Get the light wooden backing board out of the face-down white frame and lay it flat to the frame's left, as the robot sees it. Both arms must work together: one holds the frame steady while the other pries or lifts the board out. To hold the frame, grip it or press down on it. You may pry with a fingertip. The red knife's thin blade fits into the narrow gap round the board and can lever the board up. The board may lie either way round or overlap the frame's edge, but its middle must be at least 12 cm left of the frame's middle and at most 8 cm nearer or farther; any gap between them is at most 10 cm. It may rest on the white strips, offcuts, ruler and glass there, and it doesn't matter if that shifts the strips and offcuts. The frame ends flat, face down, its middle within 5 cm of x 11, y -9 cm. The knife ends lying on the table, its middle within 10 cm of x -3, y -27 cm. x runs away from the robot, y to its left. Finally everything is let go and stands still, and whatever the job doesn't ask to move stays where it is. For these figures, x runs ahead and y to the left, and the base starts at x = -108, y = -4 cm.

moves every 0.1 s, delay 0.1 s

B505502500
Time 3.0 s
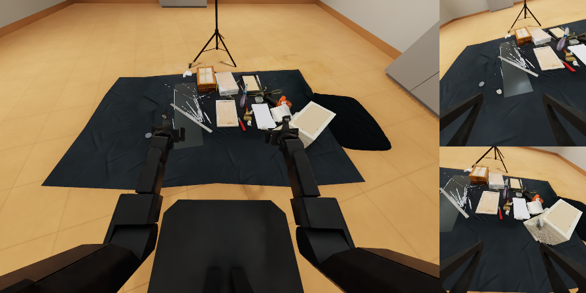C560 R570632351507554584599487500099e576609234 L435629354492551586599516500099e427609236

R500502499 B510503499
R500502499 B514505498
R500502499 B518506498
B519507497
B520507497
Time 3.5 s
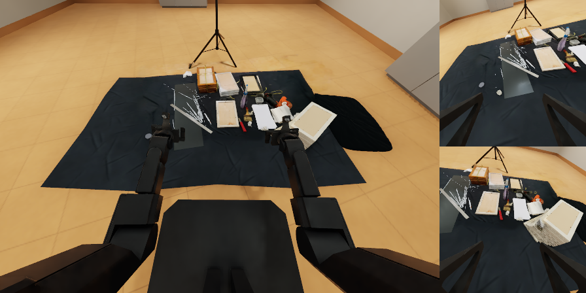C560 R577627346509554584599487498100e581605229 L441625352494551586599516497099e432604234

B520507497
B520507498
B520507497
B520507497
B519507497
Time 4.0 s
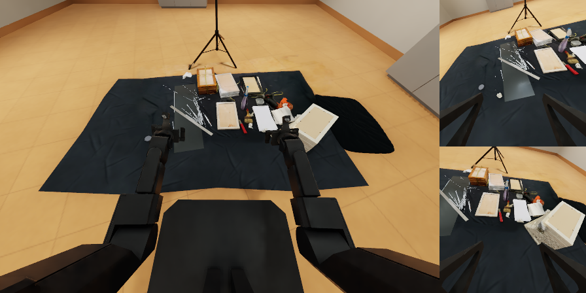C560 R574629350508554584599487499100e580607232 L438627353493551586599516499099e431606235

B519507497
B519507497
B519507497
B520507497
B520507497
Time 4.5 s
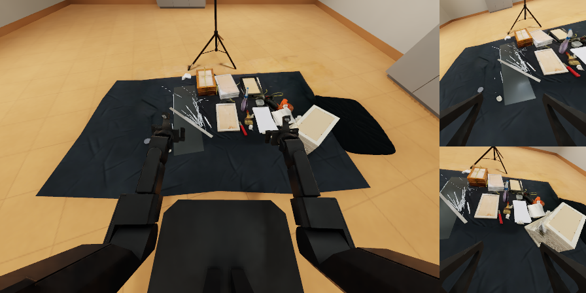C560 R576629348508554584599487499100e581607230 L440627351493551586599516499099e432606233

B520507497
B520507497
B520507497
B519507497
B519507497
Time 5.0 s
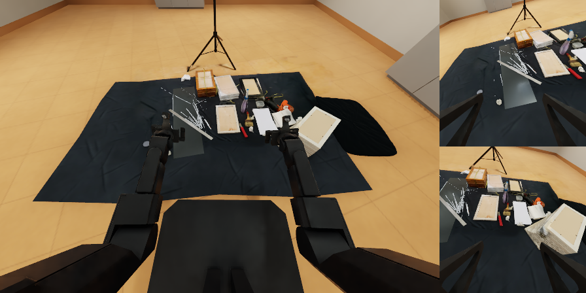C560 R574629350507554584599487500100e580606233 L438626353492551586599516500099e431606234

B519507497
B520507497
B520507497
B520507497
B520507497
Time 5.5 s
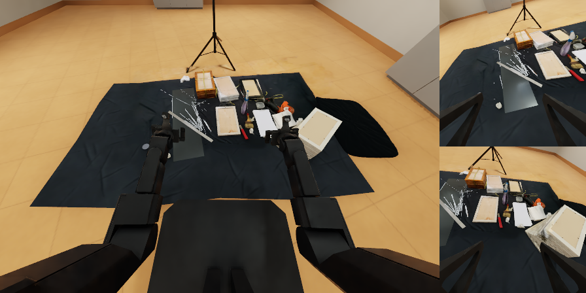C560 R574629351508554584599487499100e580607233 L439627354493551586599516499099e431606236

B520507497
B519507497
B519507497
B519507497
B519507497
